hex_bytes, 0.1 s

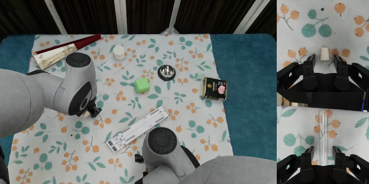R 65 801 45, 1 100 -8, -100 0 -7, 41. L -200 803 241, -11 98 -17, -80 1 60, 41. Camera 825, 1 92 38, 100 -1 0

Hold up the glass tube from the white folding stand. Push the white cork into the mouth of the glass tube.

80080080080080080083B80080080080080080084A
